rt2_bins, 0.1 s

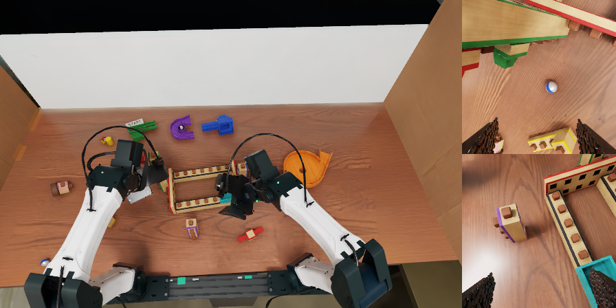R 205 -28 190, 12 71 -70, 99 -14 2, 70. L 272 234 201, 46 9 -89, -80 -40 -45, 57. Camera -150 -30 964, 56 -2 -83, -4 -100 0

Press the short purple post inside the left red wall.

0 125 137 124 130 128 139 81 130 135 129 122 125 138 113
